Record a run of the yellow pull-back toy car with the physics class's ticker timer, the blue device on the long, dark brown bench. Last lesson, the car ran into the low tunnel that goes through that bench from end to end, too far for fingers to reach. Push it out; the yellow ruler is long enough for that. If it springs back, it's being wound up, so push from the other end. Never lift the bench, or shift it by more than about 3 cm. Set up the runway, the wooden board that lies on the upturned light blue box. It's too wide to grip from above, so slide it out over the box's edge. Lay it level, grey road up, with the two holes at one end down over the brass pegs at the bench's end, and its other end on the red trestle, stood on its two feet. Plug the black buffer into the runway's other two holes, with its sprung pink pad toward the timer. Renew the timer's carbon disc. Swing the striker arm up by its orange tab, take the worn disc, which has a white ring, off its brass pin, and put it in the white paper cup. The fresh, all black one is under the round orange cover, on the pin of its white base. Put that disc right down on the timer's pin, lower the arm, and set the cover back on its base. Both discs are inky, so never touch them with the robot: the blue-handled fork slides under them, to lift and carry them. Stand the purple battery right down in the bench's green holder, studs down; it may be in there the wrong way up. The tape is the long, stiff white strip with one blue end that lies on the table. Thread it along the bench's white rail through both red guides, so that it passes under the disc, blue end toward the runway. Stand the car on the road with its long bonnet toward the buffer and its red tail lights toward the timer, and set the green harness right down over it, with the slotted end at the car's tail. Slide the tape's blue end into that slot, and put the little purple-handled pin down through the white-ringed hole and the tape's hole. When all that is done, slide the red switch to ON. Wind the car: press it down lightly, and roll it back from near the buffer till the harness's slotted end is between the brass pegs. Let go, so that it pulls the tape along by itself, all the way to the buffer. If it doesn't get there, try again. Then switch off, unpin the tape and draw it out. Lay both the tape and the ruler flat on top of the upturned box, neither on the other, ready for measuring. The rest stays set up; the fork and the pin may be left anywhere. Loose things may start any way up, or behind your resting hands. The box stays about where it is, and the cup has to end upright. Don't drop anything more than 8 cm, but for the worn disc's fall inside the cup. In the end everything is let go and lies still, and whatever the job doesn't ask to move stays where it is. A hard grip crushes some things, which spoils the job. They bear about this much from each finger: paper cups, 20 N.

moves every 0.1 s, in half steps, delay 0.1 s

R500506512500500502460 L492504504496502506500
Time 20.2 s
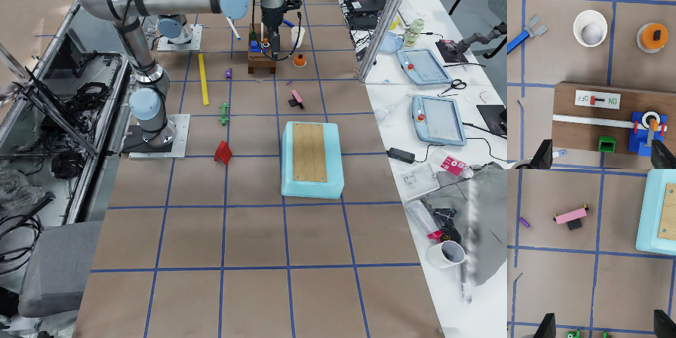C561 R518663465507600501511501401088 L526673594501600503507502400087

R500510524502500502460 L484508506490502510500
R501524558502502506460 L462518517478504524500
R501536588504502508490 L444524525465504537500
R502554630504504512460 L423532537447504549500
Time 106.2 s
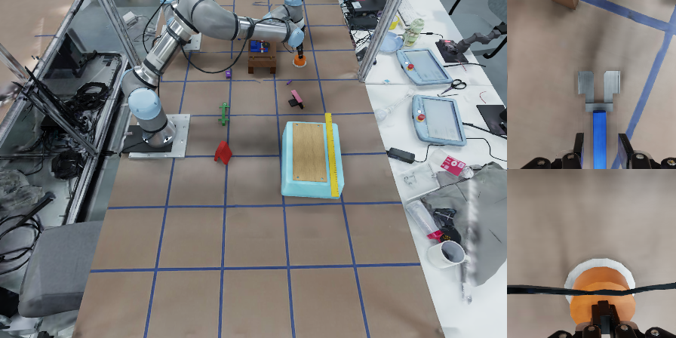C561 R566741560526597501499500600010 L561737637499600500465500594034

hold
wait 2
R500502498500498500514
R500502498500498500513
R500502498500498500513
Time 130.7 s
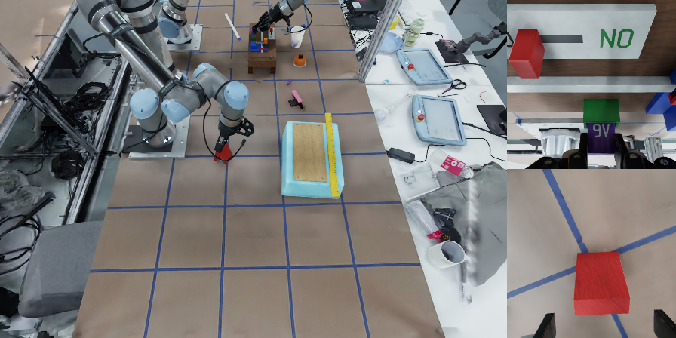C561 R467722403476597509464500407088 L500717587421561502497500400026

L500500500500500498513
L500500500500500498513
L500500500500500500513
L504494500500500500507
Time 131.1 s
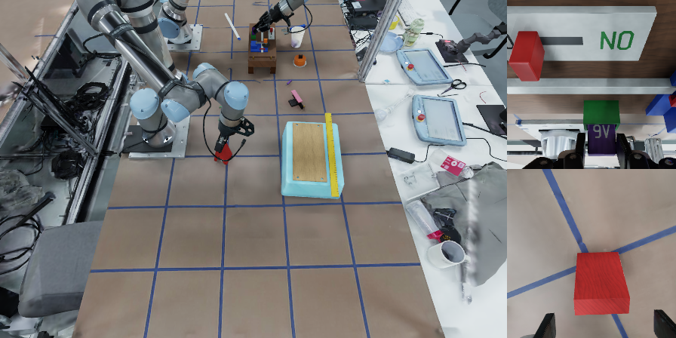C561 R467722403476597509464500407088 L500718587421562502497500400035

L510488500
L524478498
L538470497
L548464497
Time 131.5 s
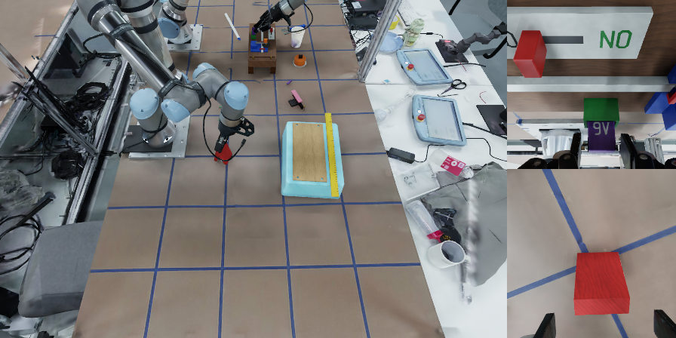C561 R467722403476597509464500407088 L501716587421562502497500400039

L554458497
L548462499
L540468499
L526478500
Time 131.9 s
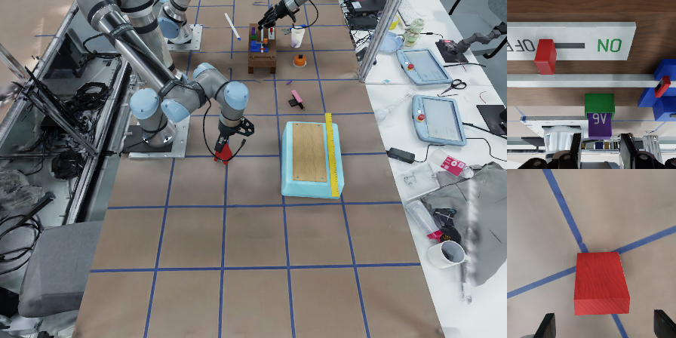C561 R467722403476597509464500407088 L507712587421562502497500400039

L516488500
L508494500
L504498500
hold
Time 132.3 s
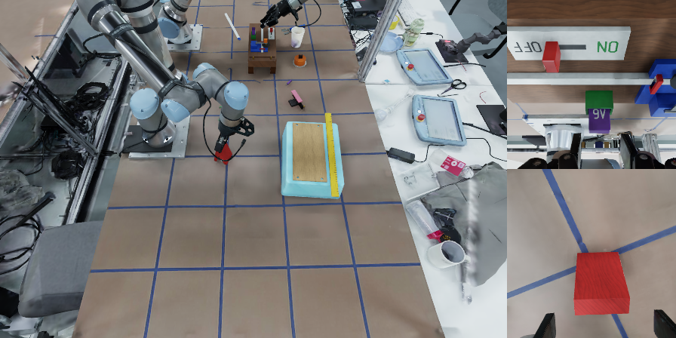C561 R467722403476597509464500407088 L510710587421562502497500400039

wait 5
R498504500
R496510500
R492524502
R488536504
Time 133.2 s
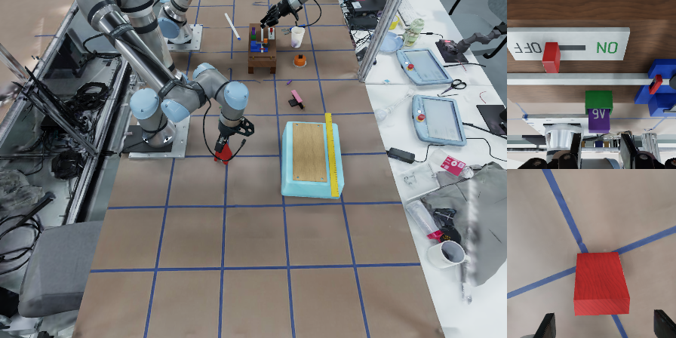C561 R467723403476597509464500407088 L510710587421562502497500400039

R484552506
R480562506
R480566508
R480566506
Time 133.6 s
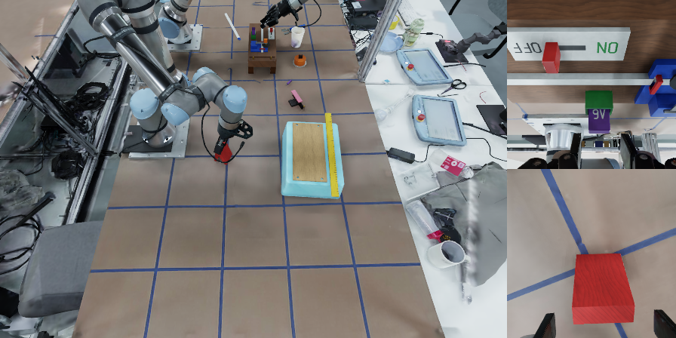C561 R466728403476597509464500407088 L510710587421561502497500400039

R482556506
R486546504
R490532504
R492520502
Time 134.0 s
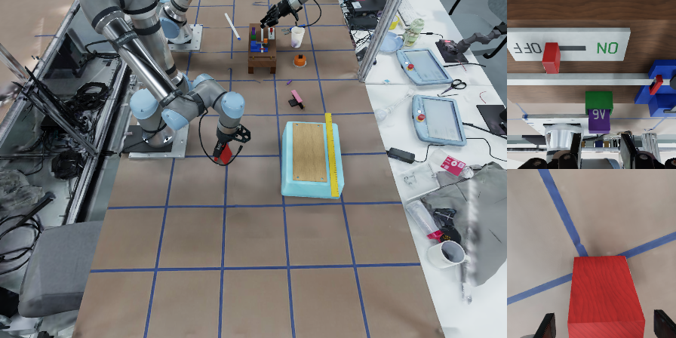C561 R464735404476597509464500407088 L510710587421561502497500400039

R494512502
R496506500
R498504500500502500460
R498504500500502500460
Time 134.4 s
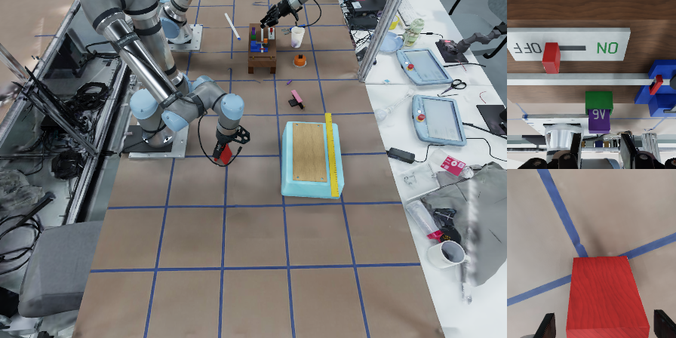C561 R463737404476597509464500407088 L510710587421562502497500400039

R498502500500502500460
hold
R500500500500500500460
R500500500500500500460
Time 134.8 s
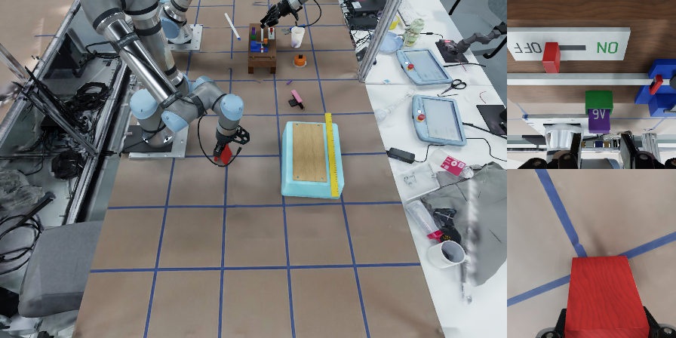C561 R463737404476597509463500407063 L510710587421562502497500400039

R500500500500500500460
R500500500500500500460
R500494500 L510498504504494496531
R500488500 L518496510508490492531
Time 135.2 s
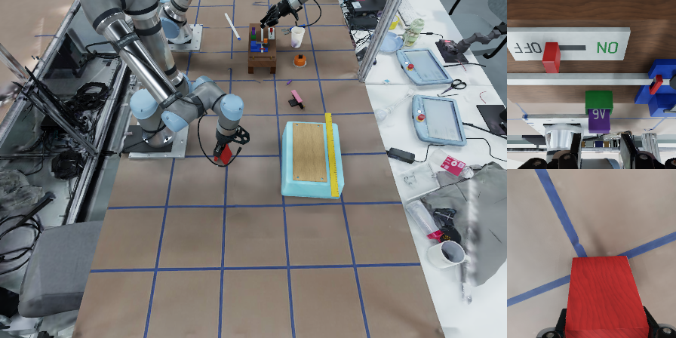C561 R463737404476597509463500407063 L510710587421562502497500400039

R502476506500496500490 L532494526518476482531
R506464512500492500490 L543494537526464474530
R518458532500474498490 L543498557535446461514
R529454552500460498490 L539502571543432453500
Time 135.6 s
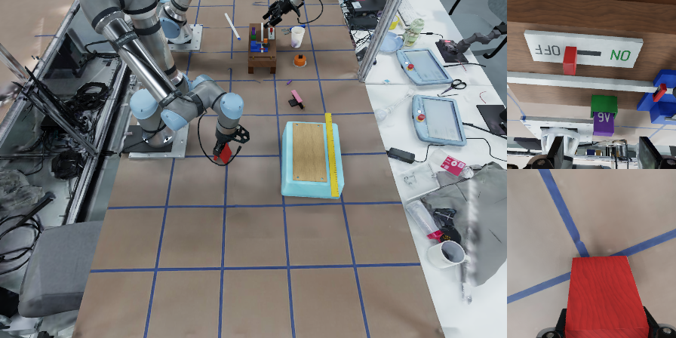C561 R463735405476597509464500407063 L513709589425566500506506400070

R547464581500434496490 L521510586547420447500
R562472607500416496490 L505516596551412445500
R576482629500398496490 L492520604549406443500
R584488645500388496490 L484520608549404443500
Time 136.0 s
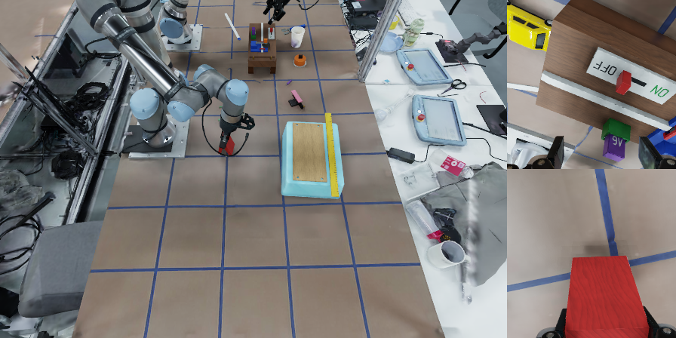C561 R468731413475597504487501401063 L517710599442581494538520410070

R592494655500382498490 L480520612545400445500
R596496661500378498490 L478520616541398445500
R600496665498376498490 L480534616537400447500
R604496668498376498490 L484550614533402448500
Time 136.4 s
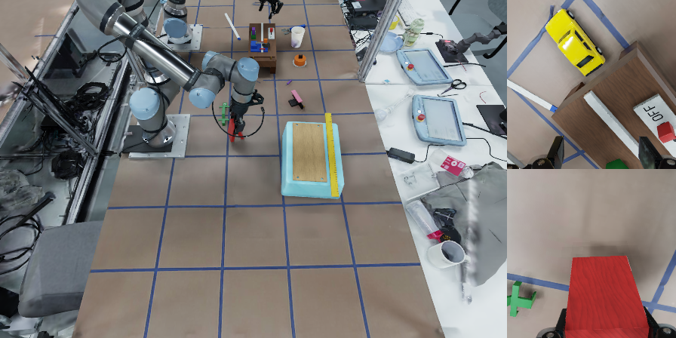C561 R478730431477597493534501406063 L515712612466594492575522438070

R609496672498374498490 L488578606529410452500
R611496674498374500490 L493602598523418456500
R613498676498376500490 L495608582519434464500
R613498678496376502490 L497608568514446472500
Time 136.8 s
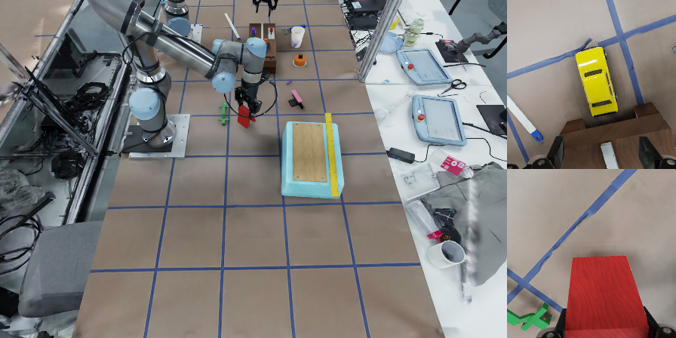C561 R491730451485597482576500435063 L513720626488599496596510473070

R604498664496388500490 L499584546510464480500
R594496651496400500490 L498562530506476488500
R574496619496422500490 L498540516504486494500
R557496591498440500490 L498524508502492496500
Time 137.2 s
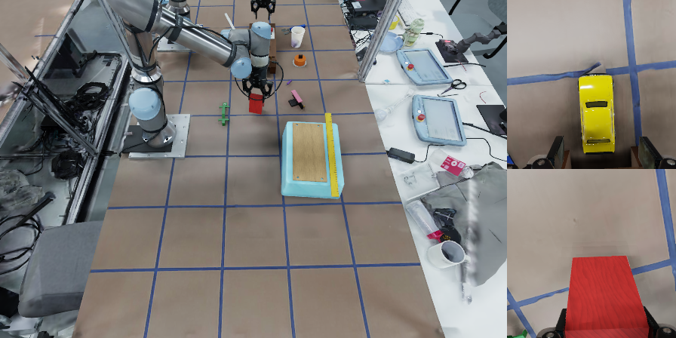C561 R504730470494597476597500477063 L513731632499600500600501491070

R537498559498462500490 L498514504
R523498536498476500490 L498508502
R512498520498488500490 L498506502
R508498512500494500490 L498504500
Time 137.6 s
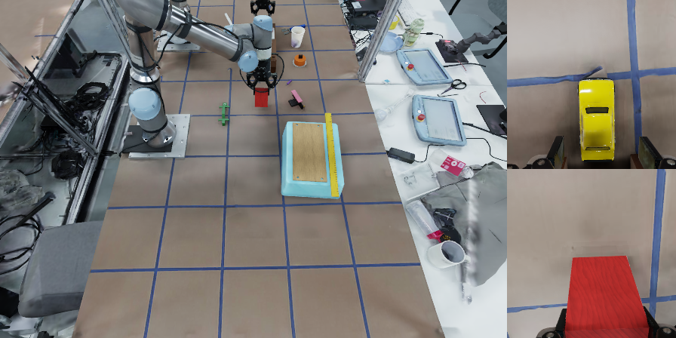C561 R509730478499597474600500496063 L513733633500600500600500493070

R504498506 L498504500
R502498504
R502498504
hold
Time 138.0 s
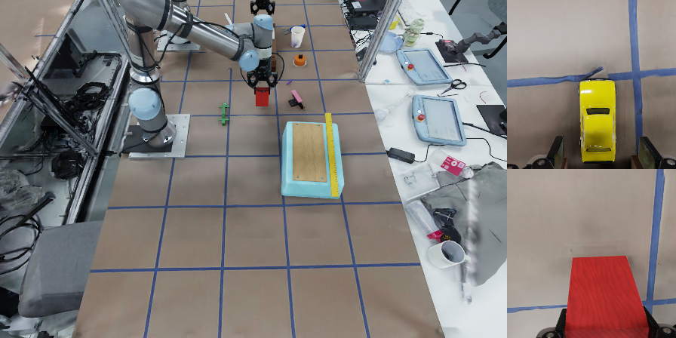C561 R509729479500597474600500497063 L513733633500600500600500494070

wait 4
R498504498
R498508498
R498518498
R498526498
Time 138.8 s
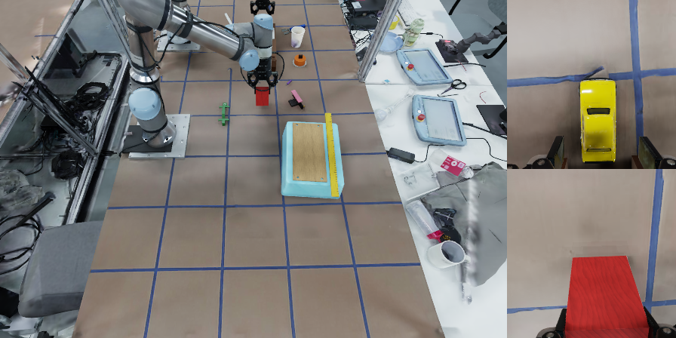C561 R510729480500597474600500498063 L513733633500600500600500494070

R498534498
R500538498
R500534498
R500530500
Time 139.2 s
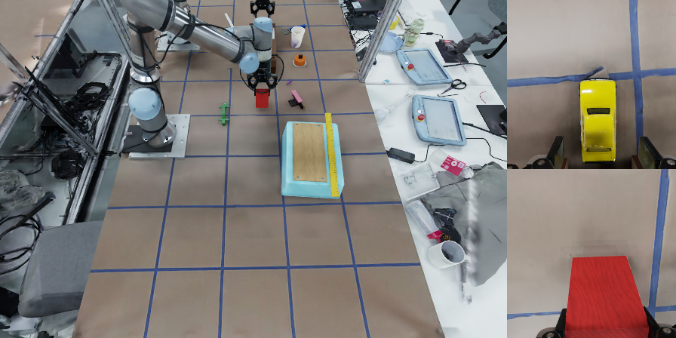C561 R510733480500597474600500498063 L513733633500600500600500494070

R498522498
R498518498
R498512498
R500508498
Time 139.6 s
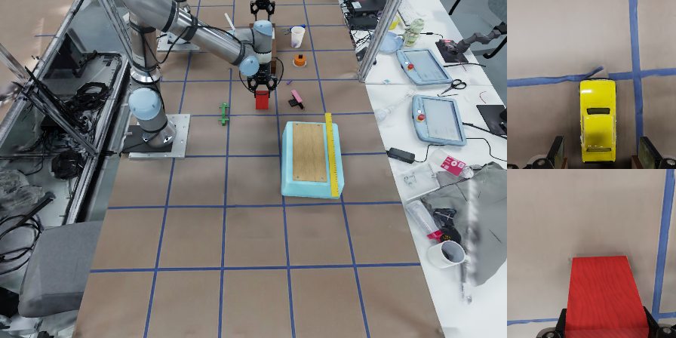C561 R509736480500597474600500498063 L513733633500600500600500494070

R500504498
hold
hold
hold
R500502500500500500525
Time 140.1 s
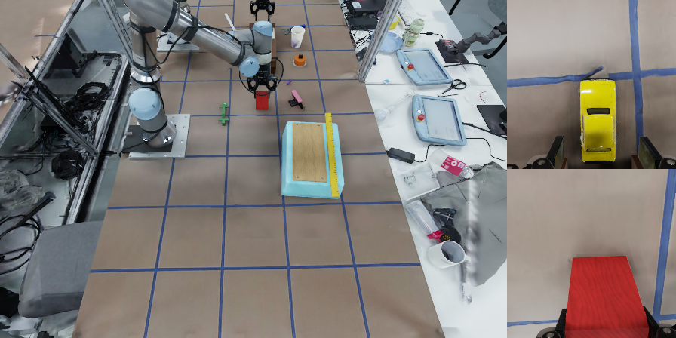C561 R509736480500597474600500498063 L513733633500600500600500494070

R500500500500500500525
R500500500500500500525
R500500500500500500525
R500494502500500500524
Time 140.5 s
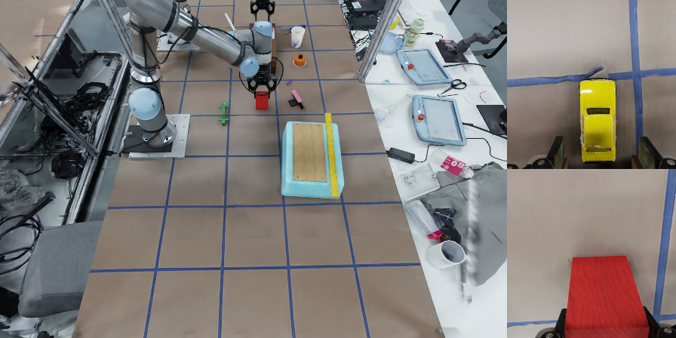C561 R509736480500597474600500498071 L513733633500600500600500494070

R500486502500500500509
R500470508
R500452512
R500438516
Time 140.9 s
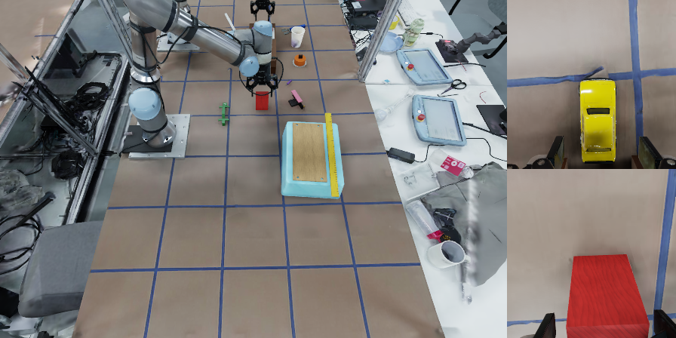C561 R509736480499597474600500498088 L513733633500600500600500494070

R500430520
R500438518
R500446516
R500462512
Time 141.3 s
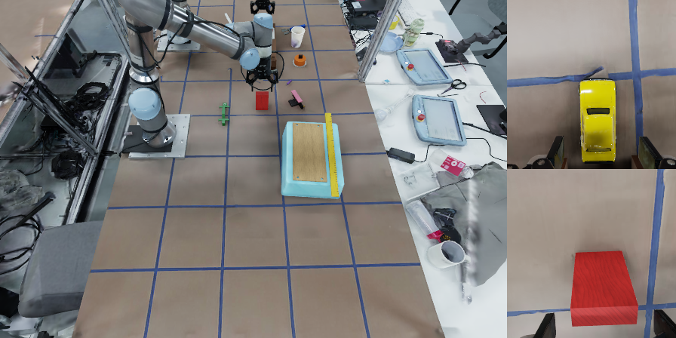C561 R509728481499597474600500498088 L513733633500600500600500494070

R500474508
R500484506
R502490504
R502494504
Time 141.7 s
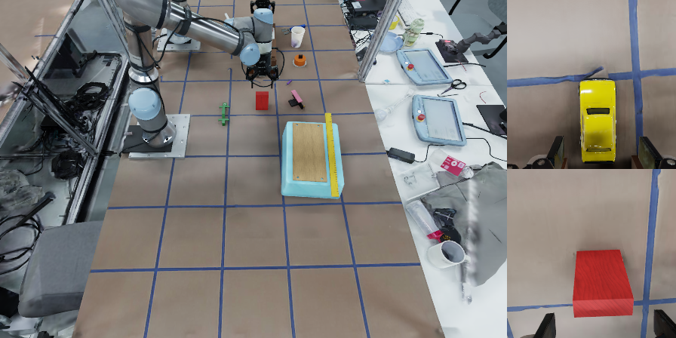C561 R509725482499597474600500498088 L513733633500600500600500494070

hold
hold
hold
hold
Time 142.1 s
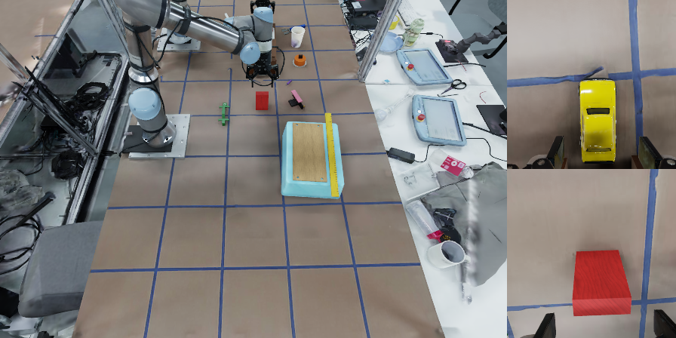C561 R510724483500597474600500498088 L513733633500600500600500494070

hold
R502500486500500500483
R506496474502500502483
R515488440504502504483
R523480410506502504490
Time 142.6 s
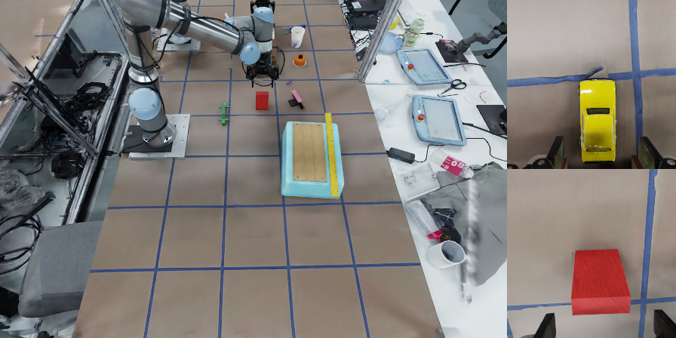C561 R510724482500597475600500498083 L513733633500600500600500494070

R534470367508504506492
R544462335510504508500
R551456311512504508500
R557452295512504508500
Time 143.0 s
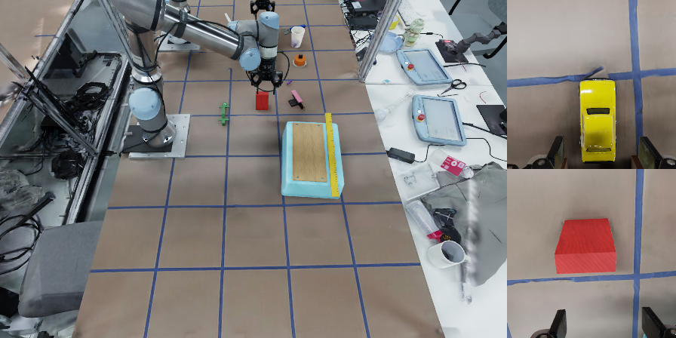C561 R514721468497597478600502497070 L513733633500600500600500494070

R561448287512504506500
R563448283514504504500
R565450283514502502500
R567454281514502502500
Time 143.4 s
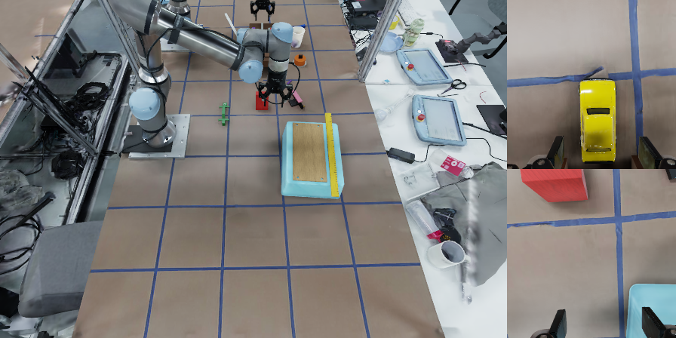C561 R521715443494598483600505495070 L513733633500600500600500494070

R569466281514502500500
R569478279512502500500
R571490279512504498500
R571500279512504498500
